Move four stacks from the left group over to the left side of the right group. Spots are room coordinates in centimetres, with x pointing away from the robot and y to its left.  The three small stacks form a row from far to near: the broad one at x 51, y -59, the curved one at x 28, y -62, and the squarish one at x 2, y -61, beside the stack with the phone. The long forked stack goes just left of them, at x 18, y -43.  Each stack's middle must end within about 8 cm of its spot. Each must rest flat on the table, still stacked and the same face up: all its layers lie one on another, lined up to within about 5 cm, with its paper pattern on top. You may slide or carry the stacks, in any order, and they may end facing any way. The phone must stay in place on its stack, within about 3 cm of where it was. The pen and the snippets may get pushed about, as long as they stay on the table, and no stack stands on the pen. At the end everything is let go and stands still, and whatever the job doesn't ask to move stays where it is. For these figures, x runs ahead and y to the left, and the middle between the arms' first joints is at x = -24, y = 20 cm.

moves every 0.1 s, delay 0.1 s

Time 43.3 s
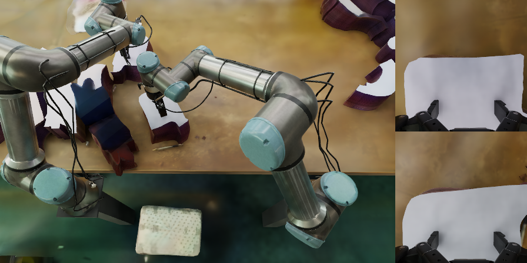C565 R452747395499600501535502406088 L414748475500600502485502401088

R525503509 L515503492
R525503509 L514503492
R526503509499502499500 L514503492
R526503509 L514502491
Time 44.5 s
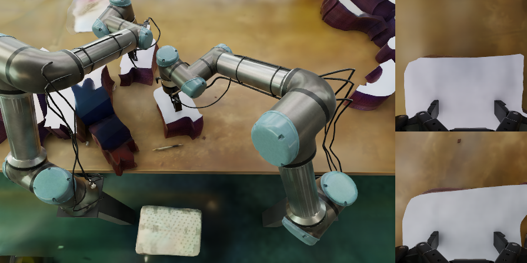C565 R468747401498600502533502405088 L423748471500600502485502401088

R526503509 L514502492
R527503509 L515502492
R527503509 L515502491
R527503509500502499500 L515502491
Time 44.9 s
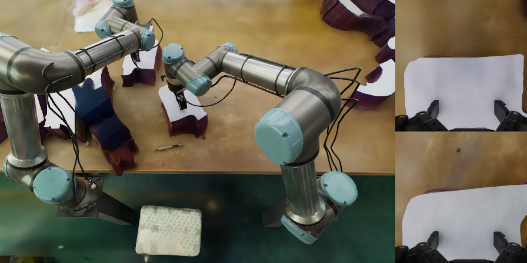C565 R473747403499600501531501405088 L426748470500600502485502401088

R527503509 L515502491
R525503508 L514502492
R525503508 L514502492
R525503508 L514502492
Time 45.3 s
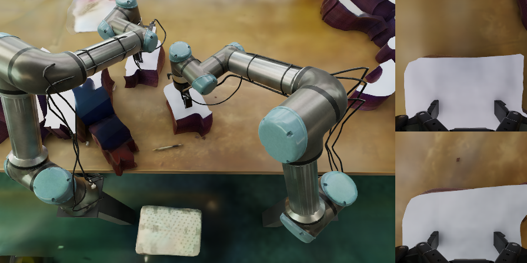C565 R479747405499600502530502405088 L429748469500600502485502401088

R526503509499502499500 L514502492
R526503509 L514501492
R527503509 L514501492
R527503509 L514501492
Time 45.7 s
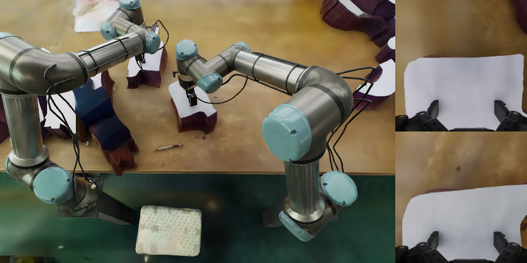C565 R484747407499600502529502404088 L432748467500600502485502401088

R527503508 L514502492
R525503507499501499500 L513502492
R524503507 L514502492
R524503507499502499500 L514502492
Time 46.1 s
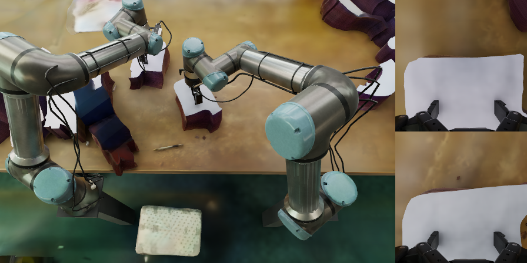C565 R490747409499600501529502404088 L435748466500600502485502401088

R525503508 L514502492
R526503508 L514502492
R526503508 L514502492
R526503508499502499500 L515502491
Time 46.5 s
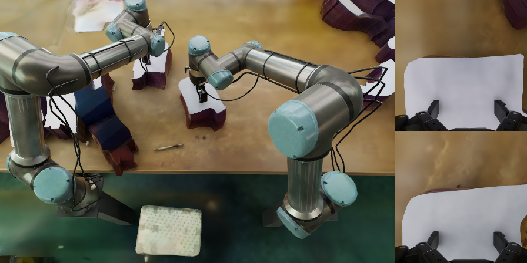C565 R495747411499600501528502404088 L439748465500600502485502401088

R526503508 L515502491
R525502507 L514502492
R525502507 L514502492
R525502508499502499500 L513502492
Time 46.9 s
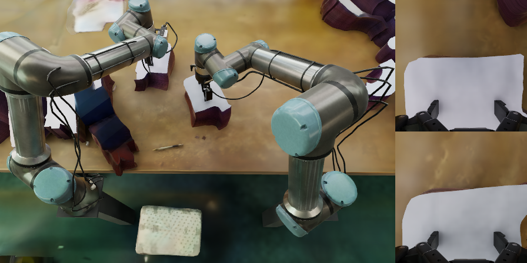C565 R500747413499600501526501404088 L442748463500600502485502401088

R525502508 L514502492
R526503508 L514502492
R526503508 L514502492
R526503508500502500500 L515502492
